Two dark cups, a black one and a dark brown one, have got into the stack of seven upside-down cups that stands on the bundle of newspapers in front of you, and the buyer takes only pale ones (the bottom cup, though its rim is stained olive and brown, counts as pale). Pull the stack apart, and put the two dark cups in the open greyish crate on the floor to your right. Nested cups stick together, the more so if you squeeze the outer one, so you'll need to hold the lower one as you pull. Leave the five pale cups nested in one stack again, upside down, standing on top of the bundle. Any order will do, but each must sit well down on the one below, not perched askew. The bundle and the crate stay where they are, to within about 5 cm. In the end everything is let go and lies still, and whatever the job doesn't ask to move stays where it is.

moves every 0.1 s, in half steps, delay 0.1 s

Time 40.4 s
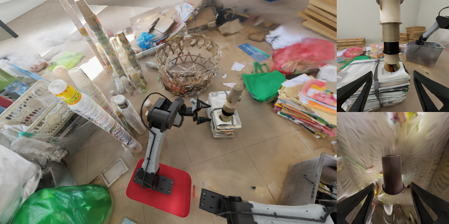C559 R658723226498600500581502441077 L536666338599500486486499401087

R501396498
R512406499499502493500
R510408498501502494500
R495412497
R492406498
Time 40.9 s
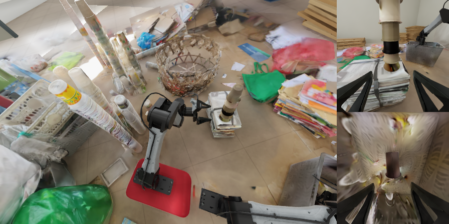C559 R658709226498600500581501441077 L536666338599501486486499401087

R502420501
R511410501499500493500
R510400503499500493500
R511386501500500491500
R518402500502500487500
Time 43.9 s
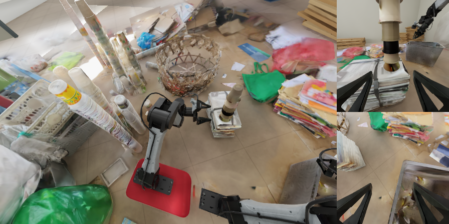C559 R641659267512580559593512466088 L536666338599501486486499401087

R431478577538480499500
R427476575538480501500
R424478576539478502500
R424480572537480503500
R419480569536478504500
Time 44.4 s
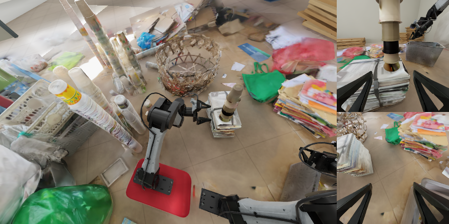C559 R631659281506566575597512481088 L536666338599501486486499401087

R413478566538478505500
R414478560535478506500
R409478558534476508500
R407480557534476508500
R409480553534476508500
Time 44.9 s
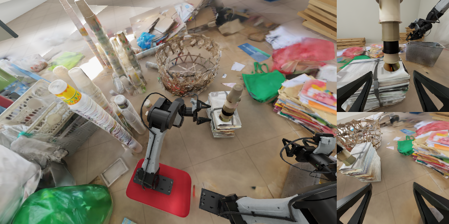C559 R617659295495549587599511499088 L536666338599501486486499401087

R403480548533476510500
R400480544533476510500
R400480540531476513500
R397482536528474516500
R395486533527472518500
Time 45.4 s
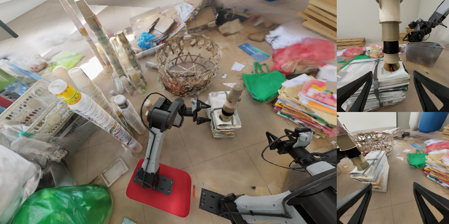C559 R602658305483531593599506516088 L536666338599501486486499401087

R397488527523472516500
R393494523522470520500
R393500518520470519500
R395508515514470525500
R418520504503478530500
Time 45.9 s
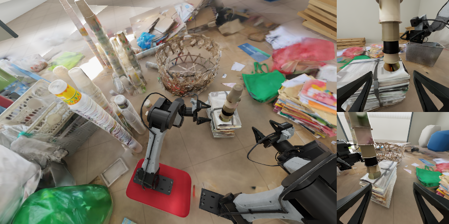C559 R588654312469515594594493532088 L536666338599501486486499401087

R429522498498482530500
R438518498499484524500
R437520500497482523500
R443522498495484524500
R451520496496488522500
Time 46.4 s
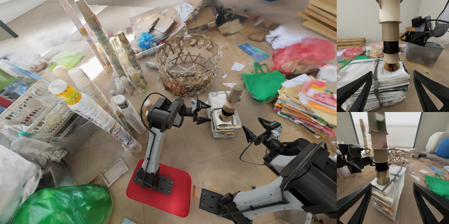C559 R578654315459507591591493542088 L536666338599501486486499401087

R456520494494490521500
R459522493490490524500
R461520494492490521500
R462518495494490517500
R463522493491490518500
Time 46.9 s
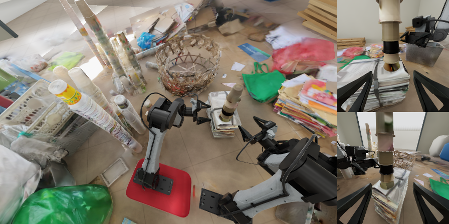C559 R574654316454502589589492546088 L536666338599501486486499401087

R470520492489494517500
R476518490491494513500
R480516490492496512500
R480516490493496510500
R480516490493496510500
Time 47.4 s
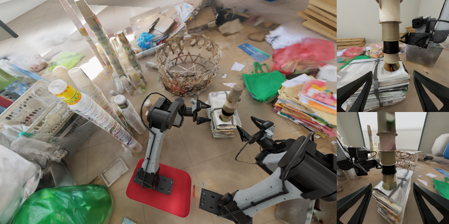C559 R572654316452502588588496548088 L536666338599501486486499401087

R480516490493496510500
R486512493496496509500
R491508496497498505500
R495504497497500505500
hold
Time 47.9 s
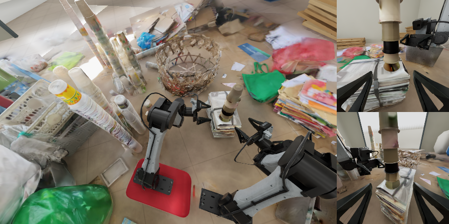C559 R570656315451502587587500549088 L536666338599501486486499401087

hold
hold
hold
hold
hold
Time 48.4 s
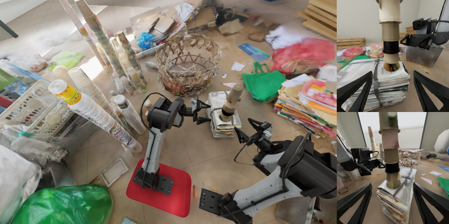C559 R569656315451502587587501549088 L536666338599501486486499401087

hold
R491500527500486500500 L525500503498514499500
R480500555500472500500 L550498507498528499500
R473494576505460498500 L569498510501538498495
R471488577509456495500 L576518491496546500495
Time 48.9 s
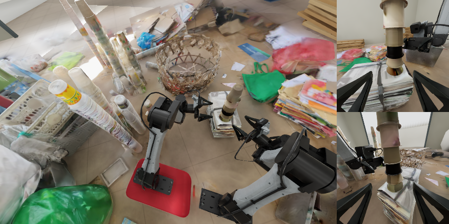C559 R566657323441502581581502559088 L542661343598500479479502402086

R468492565504468500495 L569536474492536503494
R465494552499482502495 L559540467488522505494
R465494543499492502494 L553536466491512505494
R469494545501498498494 L553530470494508504500
R480494544504502497494 L546534478494504504500
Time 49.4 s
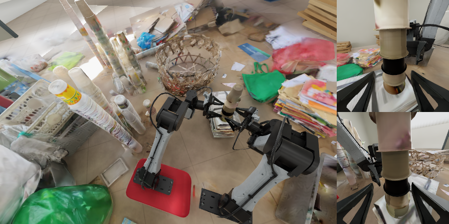C559 R557657333428501569569503572079 L554661338593499464464501407077

R489494539504506497500 L540534486
R501494530504506497494 L527534495496498503495
R506492523504506497494 L522536491496502503495
R508492520504506497494 L521536486496504503494
R508494520504506497494 L519534485496504503494
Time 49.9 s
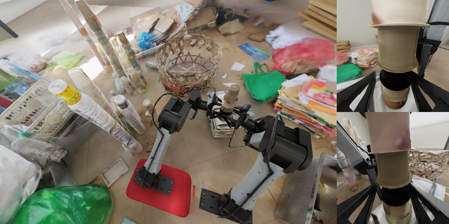C559 R554657335428501569569503572072 L557661338594499465465500406071

R507494517504506497495 L519534485496504503494
R505494516503504499495 L518534487497504501494
R505494513503504499507 L516534486499504502494
R502492510 L514532485496502503494
R500492509 L513530487498500504494
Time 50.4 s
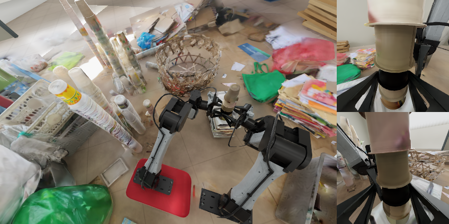C559 R555657337429501571571501571071 L557662338593499464464499407061

R498492508 L513530487499500502494
R499492506 L512530486499500502494
R497492505 L512530486499500502495
R497492505 L512530486499500502495
R498488504 L512530486499500502507
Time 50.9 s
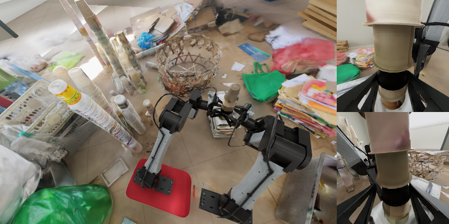C559 R556657337430501571571501570071 L557662338593499463463499407057

R501484503 L512530486
R502480501 L512530486
R503476499 L512530486
R503446499 L512530486
R503416499 L512530486
R501416498 L512532486
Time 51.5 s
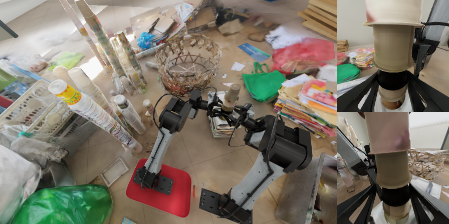C559 R556657337430501571571504570071 L557661338593499463463498407057

R501390498509498495500 L511532483
R497370496510498494500 L509538482
R497390492512496493507 L504536484
R504442488511498492500 L497532492494498504531
R506486487504498497507 L495532493493498505531
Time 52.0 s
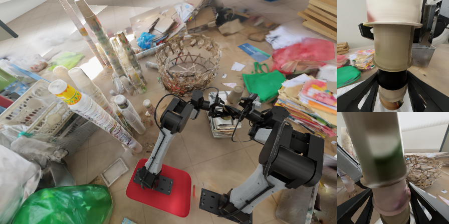C559 R555640339430500572572503570067 L560662337593499463463502407064

R505494485 L495520497494500504516
R505492485504498496507 L494492508
R505492485504498496500 L494482513
R504494487504498496507 L495482511
R502494487 L498484508
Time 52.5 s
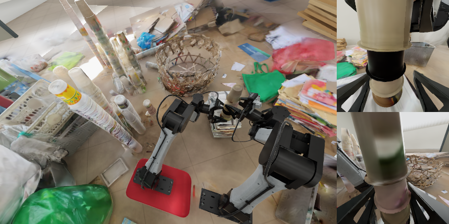C559 R555639339430500572572503570062 L560668335593500463463497407087

R503496490502498496507 L498484508
R502498492 L498484508
R501498494 L498486508
L471484519
L444484528
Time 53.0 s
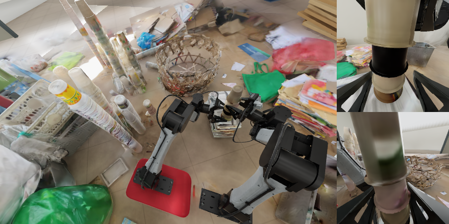C559 R555638337429501571571500571061 L559667336593500463463497407087

L432486529
L445460513
L464432496499506502500
L477408488500508500500
L483394489505506498500
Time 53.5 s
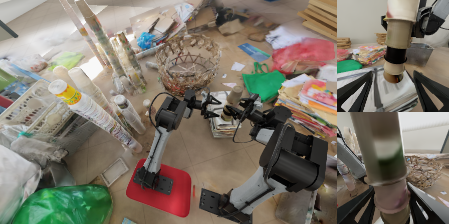C559 R555639337429501571571501571061 L549661342594500466466496406087

L485404490
L487414489
L491436487504504497500
L491446487
L490456488
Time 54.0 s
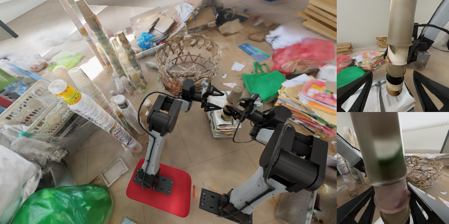C559 R555638337429501571571501571061 L548643342594499465465500406087

L490454488496504503500
L489454490
L492458489
L494464490505504498500
L495468493505504498500
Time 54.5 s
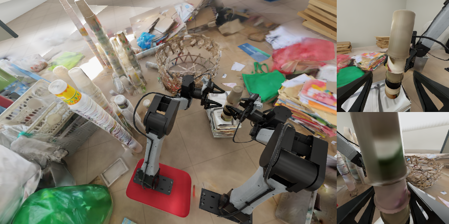C559 R555638337429501571571501571061 L547636342594500465465495407087

L495466493505504498500
L495462493508504497500
L494458495509502495500
L496462496512502495500
L496470496508502497500
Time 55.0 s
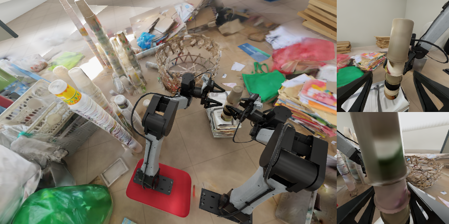C559 R555638337429501571571501571061 L547634342593500465465495407087

L498476495505504498500
L498476495509504495500
L496476494509504495500
L496480494506502496500
L498484495
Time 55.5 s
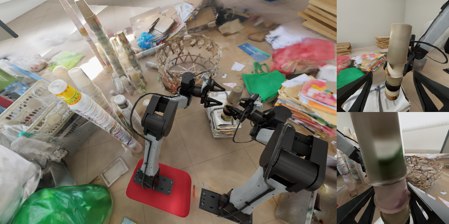C559 R555638337429501571571501571061 L547632342593500464464497407087

L497488496
L499496497
hold
hold
hold
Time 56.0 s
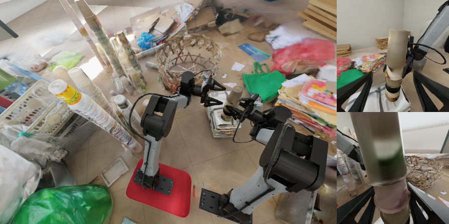C559 R555638337429501571571501571061 L547630341593500464464499407087

hold
R500500500500500500527 L496530498497498501500
R500500500500500500527 L493556496497494501500
R499500502500500500513 L490584497494490504500
L491606500488488505500
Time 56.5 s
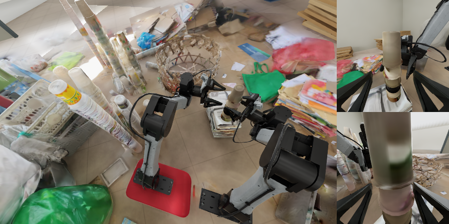C559 R555638337429501571571501571087 L546631340593499464464503407087

L494616504491486505500
L495628506488484505500
R518504482 L495628506486482506500
R536506464 L495624506488482505500
R546518452500502500500 L495614506488484505500
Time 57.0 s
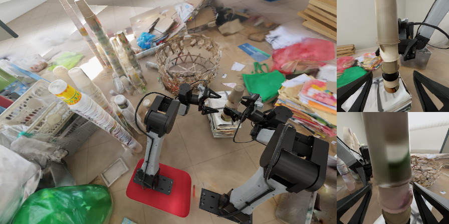C559 R559639336431501572572502569087 L544648339595499469469503405087

R540526446500502500500 L493606505488484505500
R524542452500506500500 L494592504488486505500
R513554460500510500500 L494580504488488505500
R504554473497510501500 L496566503491490505500
R504560482493510505500 L496560503491490505500
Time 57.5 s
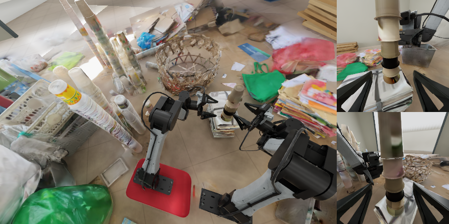C559 R565642327435500576576498565087 L543657339596499473473503404087

R507558486494510504500 L496558500491490505500
R510556489494512504500 L496558500490490506500
R510544494496510504500 L496556500490492506500
R506540496496510503500 L497554501491492505500
R506540496493508505500 L496554500491492505500
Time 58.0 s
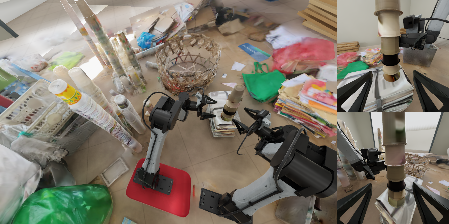C559 R565648324439501579579497561087 L543659339597499475475503403087

R507542495492508507500 L496556500488492505500
R507542495493508505500 L496552500488494505500
R507544495493508505500 L496550500488494505500
R507538495496508504500 L498548499488494505500
R506536496496508504500 L498546499488494505500
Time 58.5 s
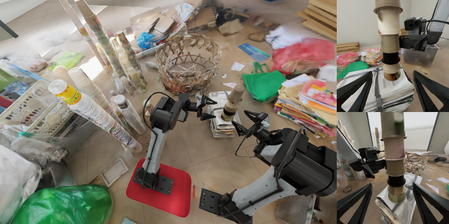C559 R566651323442501581581498559087 L543660340597499475475503403087

R504534497493506505500 L498546499488494505500
R503530499492504507500 L498538499491496505500
R503524499496504504500 L498522499495496502500
R503522499496502504500 L500508500
R503524499496502504500
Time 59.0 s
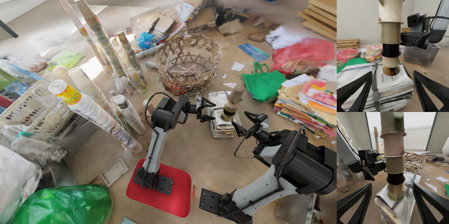C559 R566652322443502582582498557087 L542665339597499478478499403087

R503524499495502506500
R502520501496502504500
R502510501
R502504501
hold
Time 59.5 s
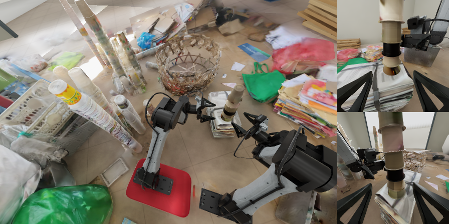C559 R566655322444502583583500556087 L542666340598499478478498402087

hold
hold
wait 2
R500500522502486501500 L528500503500518500500
R497500546503470504500 L555500505500532500500
R487498558504470502495 L571494502503536499495
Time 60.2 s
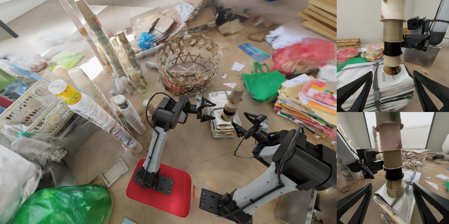C559 R568656324443502582582500557087 L544667342597500477477497403087

R467496548501474503495 L572486480505534498495
R463492533499480502494 L553486475505526498494
R468494529499488502494 L542488478505516498494
R471494526501492498495 L534490481505510498494
R472494524503494499500 L535490484506508496500
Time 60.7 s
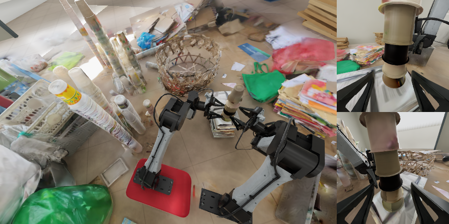C559 R564656332434501575575503566077 L555667340593500463463495407077

R477492524504496497500 L534488486506506496500
R484494523 L529488490506504496500
R487494522 L528488494506502496500
R487494522 L529486496506502496500
R484494523 L531488495505502498500
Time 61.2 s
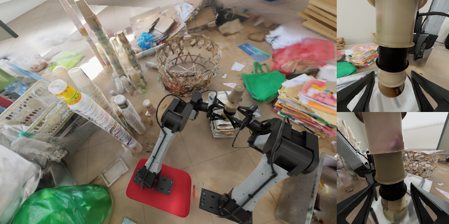C559 R561656335433501574574502567077 L558667337592500461461496408077

R484496523 L529488495
R488496519503498499495 L524486496509502495495
R493496514501498498495 L518484500510500494495
R495494511501498498494 L514484503509500495494
R495490511504498497494 L514486503506500496494
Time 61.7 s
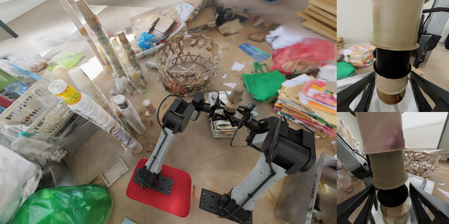C559 R560657337433501574574504567071 L561667336592500461461495408072

R495486511507498495494 L513486502506502496494
R493488510507498495494 L513486502506502496494
R494492508504498496494 L511488501506502496494
R496494504504498497494 L507494499504502497494
R499494502503498499494 L504496500503500499494
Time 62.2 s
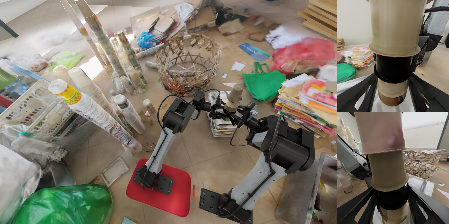C559 R560656338433501574574502567060 L562666337592500461461497408063

R497496501501498498494 L503498499500500500495
R496498500500498500494 L501498498500500500495
R496498500500498500495 L502498496500502500507
R496498498500498500507 L502498496
R496498498 L502498496
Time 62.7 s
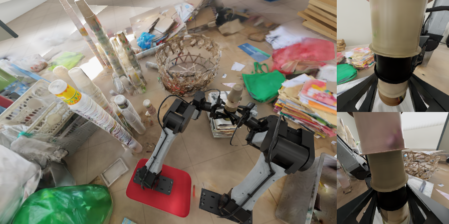C559 R560656338433501574574502567058 L562666337592500461461498408062

R498498499 L502498496
R496498498
R498498499
R496498498
R498498499
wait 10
R498494499
R499490497
R500488496
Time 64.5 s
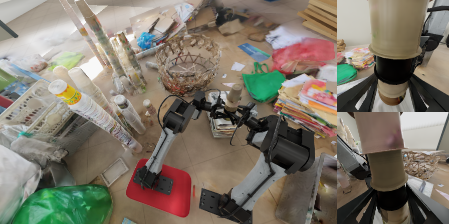C559 R560656338433501574574502567058 L562666337592500461461499408062

R501484494
R501456494
R501426494
R501400494506500496500 L497502501
R504398496506502496500 L493504505
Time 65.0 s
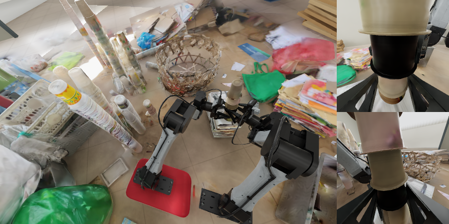C559 R559648338431501573573503569057 L564665336591500459459499409062

R511442496 L490502511
R512476499499506502500 L488504510
R513498500496508503500 L492502507
R515502501496508503500 L493502505
R515500501499508502500 L493502505
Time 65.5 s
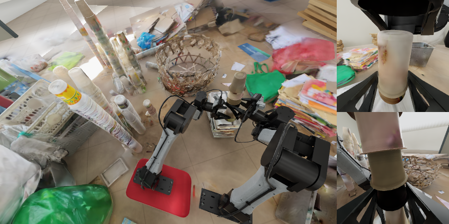C559 R558638337430501572572501570057 L564665335591500459459499409062

R515498501500508500500 L493502505
R515500501500508500500 L494502504
R511500501 L496502503
R508500502
R506500501
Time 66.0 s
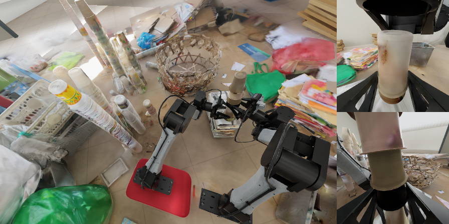C559 R558638338431500572572501569057 L563666336591500460460499409062

R505502498
R505502498
R504500500
hold
hold
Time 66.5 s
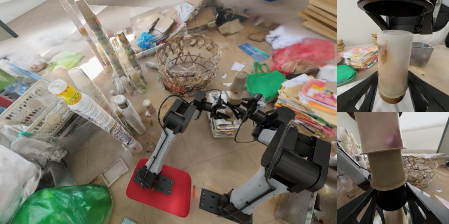C559 R559638338432501573573501568057 L563666336592500460460499408062

hold
L500500500500500500526
L500500500500498500526
L500500500500500500514
hold
hold
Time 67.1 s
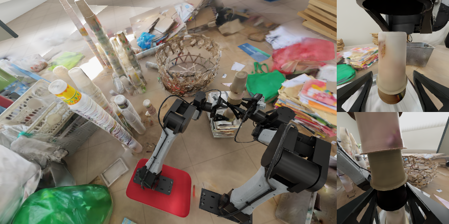C559 R559638338432501573573501568057 L563666336592500460460498408086

hold
L491496505
L482498509
L454492520
L434486525
L440482522
L460432509
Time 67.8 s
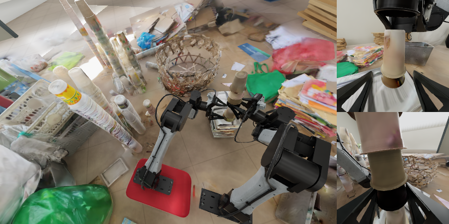C559 R559638338432501573573501568057 L555667340592500462462497408086

L479384494504506497500
L489344490506506496500
L490330493506504496500
L487340494506502496500
L486352493
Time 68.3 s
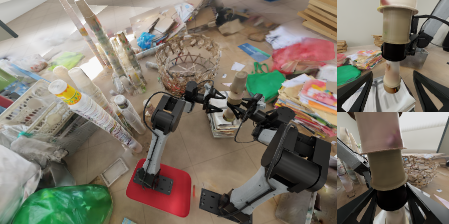C559 R559638338432501573573501568057 L551646341592500461461497408086

L488404492
L495444493
L498474495
L500482496
L500482496
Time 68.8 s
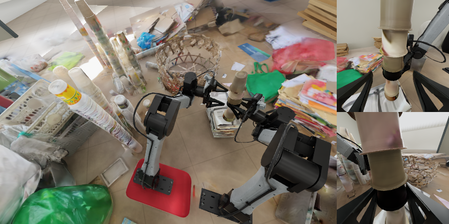C559 R559638338432501573573501568057 L550633341592500461461498408086

L500482496
L499482497
L499482497
L499484497
L500490500
L500496500
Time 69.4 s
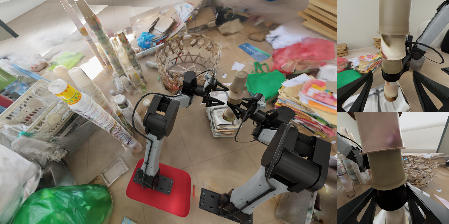C559 R559638338432501573573501568057 L549631340592500460460498408086

hold
hold
L519498494503500499495
L538496487506500496495
L550490485512500495494
L562490479514498494494
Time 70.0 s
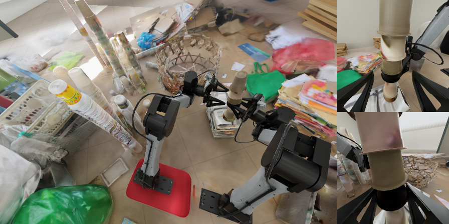C559 R559638338432501573573501568057 L551631340591500459459497409082

L557496484512496495495
L547498490510494494500
L531500500506494496494
L522504504504494497495
L515508505503494499494
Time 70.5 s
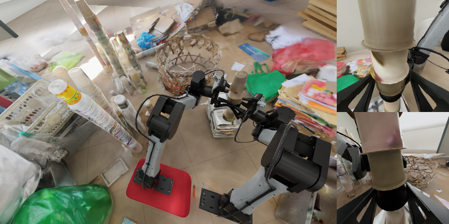C559 R559638338432501573573501568057 L558629336591500458458502409074

L515510505503496499494
L514508503503496499494
L514508503503496499494
L513510502503496499494
L508510502500498500494
